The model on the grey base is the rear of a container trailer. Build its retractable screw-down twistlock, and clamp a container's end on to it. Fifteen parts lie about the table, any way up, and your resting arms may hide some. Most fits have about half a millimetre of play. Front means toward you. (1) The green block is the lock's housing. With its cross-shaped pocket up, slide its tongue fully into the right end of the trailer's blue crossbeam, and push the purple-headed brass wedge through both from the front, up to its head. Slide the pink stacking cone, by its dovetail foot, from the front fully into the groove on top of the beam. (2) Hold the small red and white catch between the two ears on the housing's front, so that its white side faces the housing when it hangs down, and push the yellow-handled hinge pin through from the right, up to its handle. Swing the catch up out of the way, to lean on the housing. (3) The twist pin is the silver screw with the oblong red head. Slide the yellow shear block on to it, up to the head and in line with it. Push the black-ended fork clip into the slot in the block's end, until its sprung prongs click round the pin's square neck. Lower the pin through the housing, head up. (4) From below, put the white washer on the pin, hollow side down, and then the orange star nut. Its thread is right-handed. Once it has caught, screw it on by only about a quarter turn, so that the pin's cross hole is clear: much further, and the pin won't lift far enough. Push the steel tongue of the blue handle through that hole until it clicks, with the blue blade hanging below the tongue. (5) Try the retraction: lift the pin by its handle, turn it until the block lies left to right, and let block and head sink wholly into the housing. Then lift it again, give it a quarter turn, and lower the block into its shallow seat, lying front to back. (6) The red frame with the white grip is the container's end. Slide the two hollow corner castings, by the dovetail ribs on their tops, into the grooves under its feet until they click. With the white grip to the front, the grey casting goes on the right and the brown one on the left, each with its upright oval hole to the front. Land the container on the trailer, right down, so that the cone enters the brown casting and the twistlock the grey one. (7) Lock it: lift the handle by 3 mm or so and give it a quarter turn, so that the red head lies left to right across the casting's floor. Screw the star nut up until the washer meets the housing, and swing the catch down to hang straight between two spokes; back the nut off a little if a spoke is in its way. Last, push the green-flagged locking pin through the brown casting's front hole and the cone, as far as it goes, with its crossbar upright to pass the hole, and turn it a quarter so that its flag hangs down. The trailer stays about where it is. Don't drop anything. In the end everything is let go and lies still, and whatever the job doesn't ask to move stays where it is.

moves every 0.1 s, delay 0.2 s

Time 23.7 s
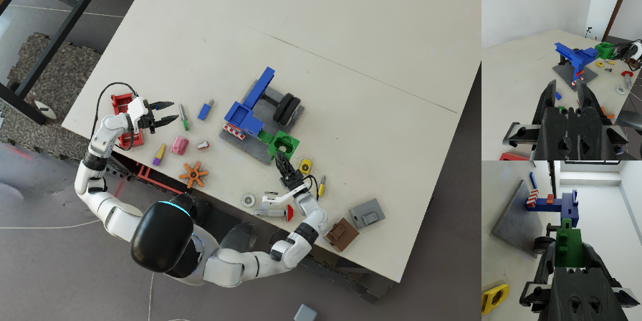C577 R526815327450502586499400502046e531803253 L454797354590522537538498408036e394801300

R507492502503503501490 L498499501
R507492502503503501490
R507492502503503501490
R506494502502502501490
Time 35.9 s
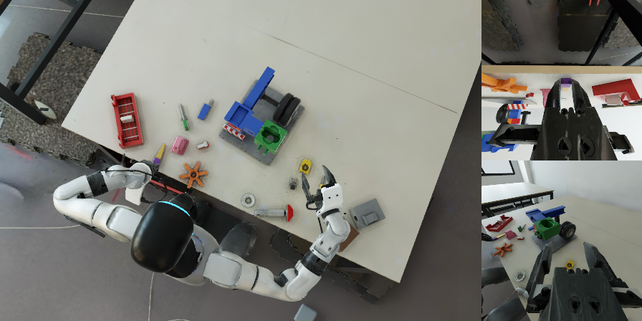C577 R549796311470519594595500530056e534794234 L431850325518588544407501537018e385792290

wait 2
L500490500
L500480500
L515467505501498495490
L530459510502495489490
L548462508498496484490
L555472501493498482490
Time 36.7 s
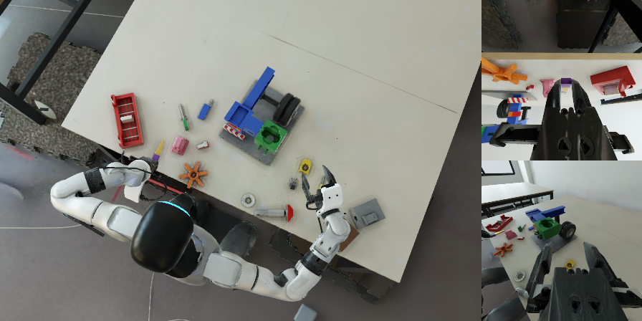C577 R549796311470519594595500530056e534794234 L433841328519586547407501536018e385789292

L559483492488503485490
L556489488486505490490
L557489486487508496490
L556490485488510501490
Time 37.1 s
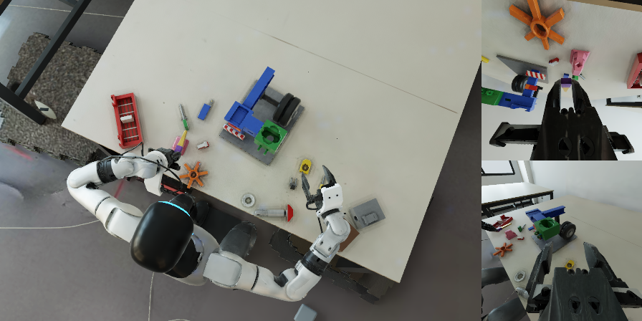C577 R549796311470519594595500530056e534794234 L457828329540582542410525536018e397796304

L555488483493511508490
L553486483498512512490e566476530
L552482486507510517490e570456524
L549482489513506521490
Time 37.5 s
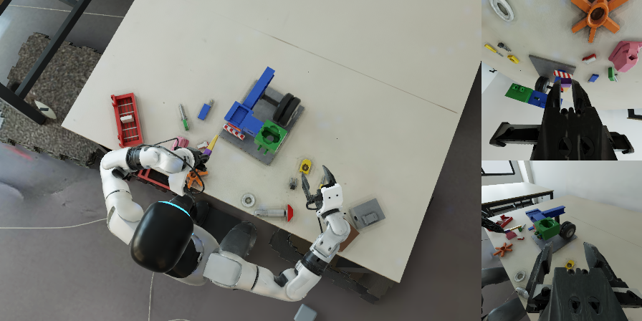C577 R549796311470519594595500530056e534794234 L480820324544585530417526548019e418795315

L538489500511501517490
L525496516508495513490
L511500518504494507490e517480496
L506498509502497502490e507485498
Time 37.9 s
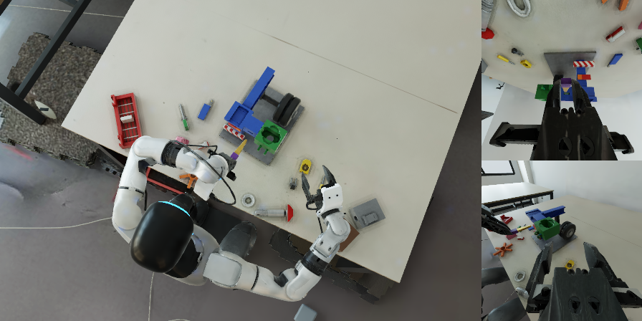C577 R549796311470519594595500530056e534794234 L494814322531587539417505556019e438782320

L501498503
L502498500
L502496500
L502495501
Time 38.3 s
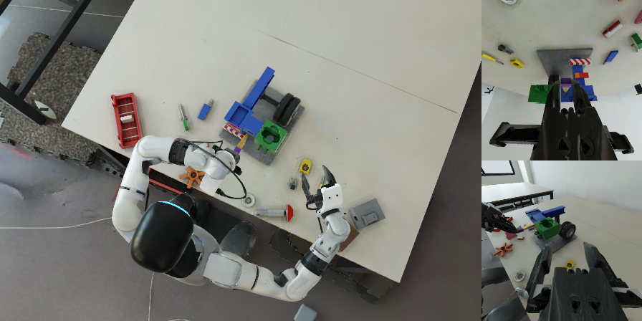C577 R549796311470519594595500530056e534794234 L496815325526587542415500553019e441778319

L502496500
L501498500
hold
hold
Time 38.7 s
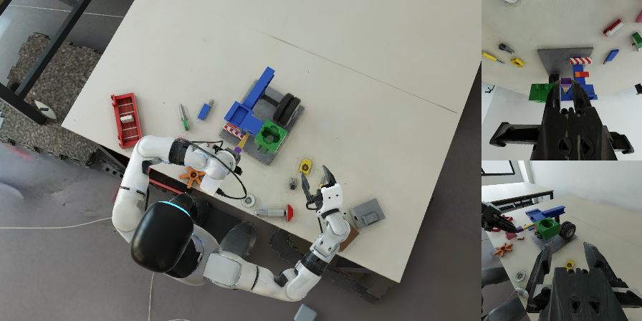C577 R549796311470519594595500530056e534794234 L496814325526587542415500553019e442778319

L502498501
L504497503501501500490
L505497504
L505498505e502485498
L504500505e501483498
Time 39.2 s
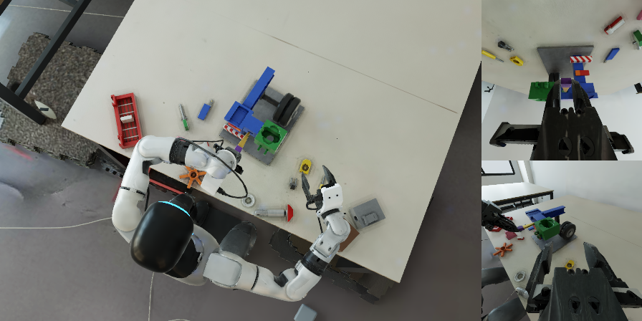C577 R549796311470519594595500530056e534794234 L497813326526587543415500553019e442776318

L501501504
L501503504
L501503505
L501503506e501491498
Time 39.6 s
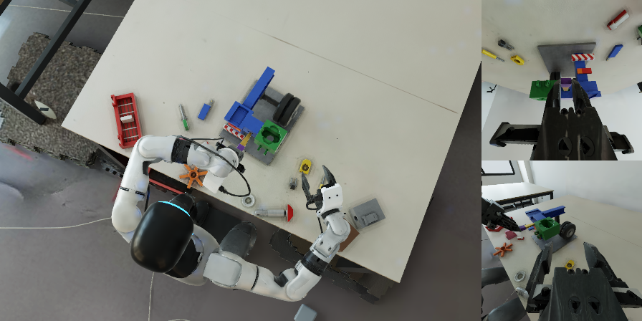C577 R549796311470519594595500530056e534794234 L498813327527586543416500554019e443772318

L501504505e501489498
L501504504
L501505505
L501504505
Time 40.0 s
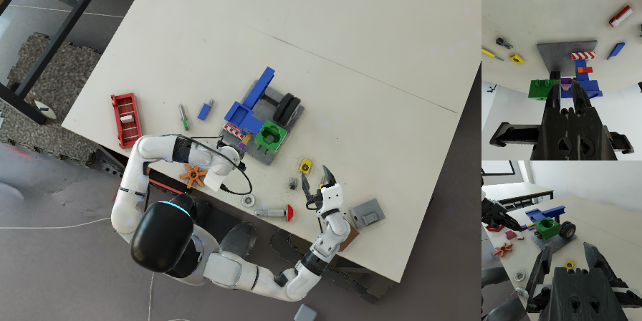C577 R549796311470519594595500530056e534794234 L499813329527586543416500554019e443770317

L501502504
L500501504
L501501504
L500501503
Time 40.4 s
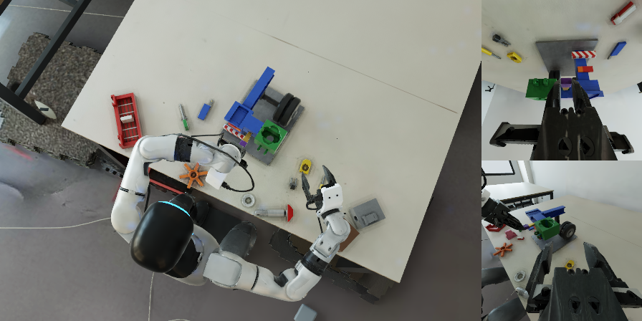C577 R549796311470519594595500530056e534794234 L500814330527586543415500553019e444770317

L501501503e501495499
L501501503e500495499
L501502504
L500500500
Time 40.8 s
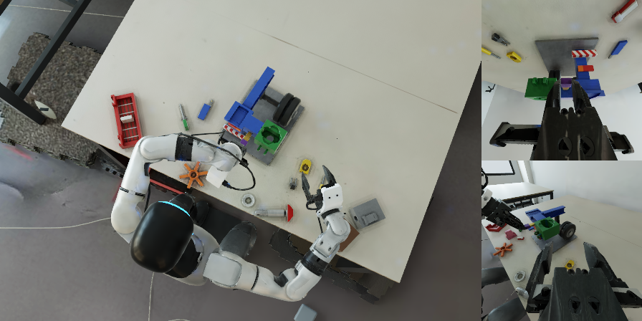C577 R549796311470519594595500530056e534794234 L501813331527586543416500554019e444769317

L500500500
hold
hold
hold
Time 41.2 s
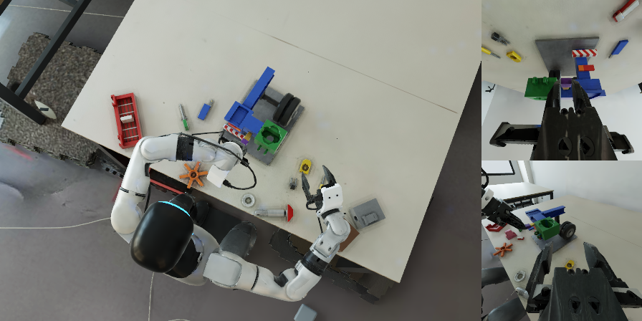C577 R549796311470519594595500530056e534794234 L501813331527586542416500554019e445768316

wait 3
L501500503501500499490
L502500506
L502500509502500499490
L501501507
L502500507
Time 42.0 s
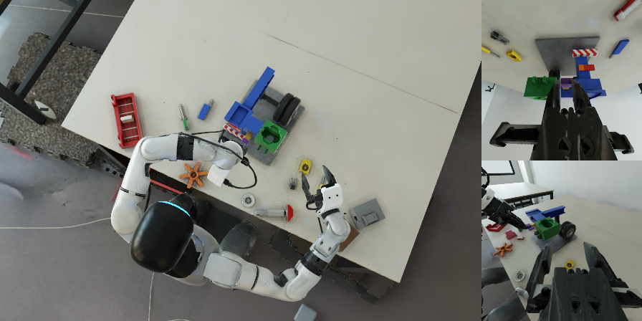C577 R549796311470519594595500530056e534794234 L501814332527586542416501554019e445768316

L503500508
L503500508
L503500508
L504500508
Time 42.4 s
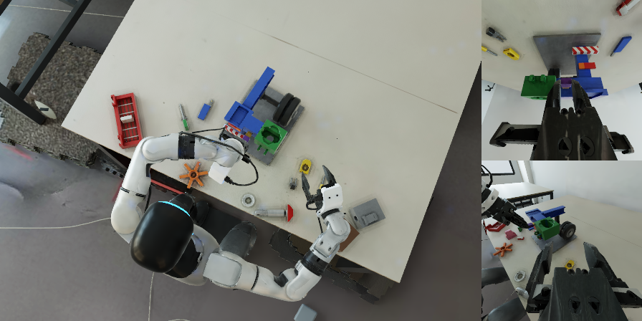C577 R549796311470519594595500530056e534794234 L502814334528586543416501553019e446768316

L503500508
L502500507
L501500507
L501500505
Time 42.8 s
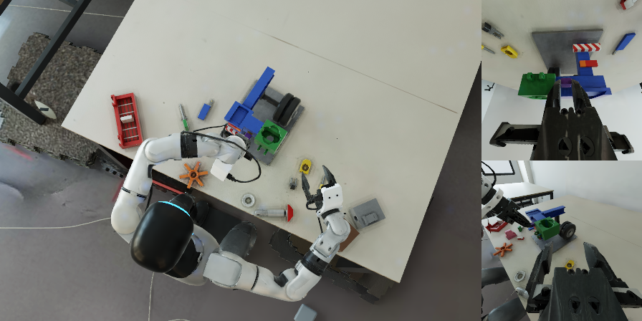C577 R549796311470519594595500530056e534794234 L504814336528586543416501553019e447768315

L501500504
L500499505
L500498505
L499497507503499500490
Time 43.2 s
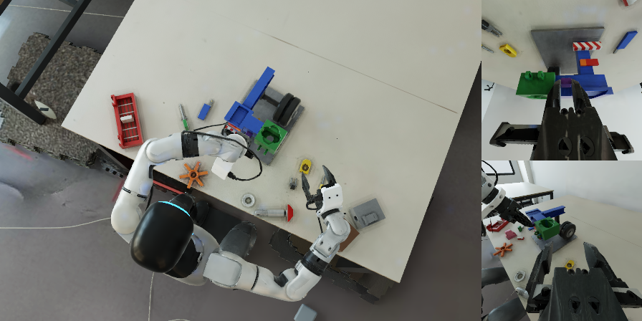C577 R549796311470519594595500530056e534794234 L504814337528586543416501554019e448769315

L500500500500500500490
hold
hold
hold
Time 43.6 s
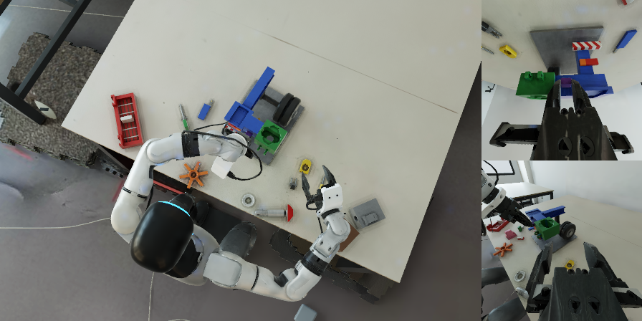C577 R549796311470519594595500530056e534794234 L504814337527586543416500554019e448768315

L500500501500500500514
L500500501500500500511
L500500501501500500509
hold
L497493496
L494485493
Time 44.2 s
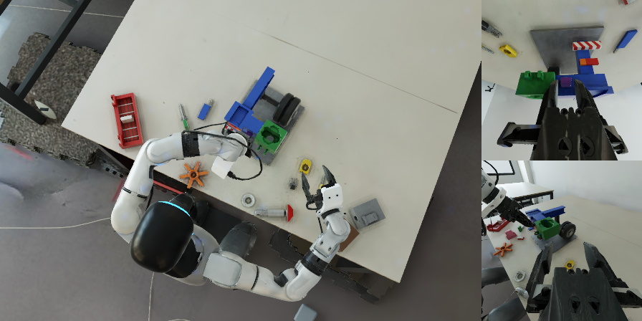C577 R549796311470519594595500530056e534794234 L504814337528586542416500554029e448768315

L493480490
L495479487
L497487490
L499494494
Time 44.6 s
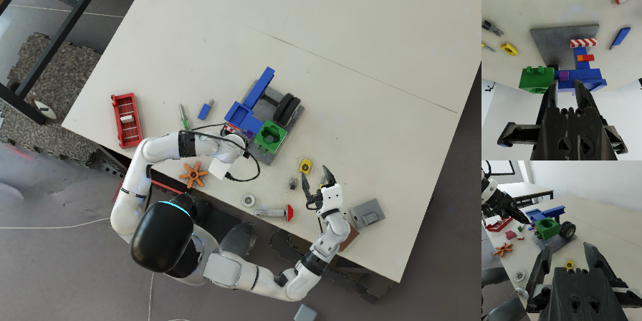C577 R549796311470519594595500530056e534794234 L502808335527585544416498554029e446766315

L500498497
hold
hold
hold
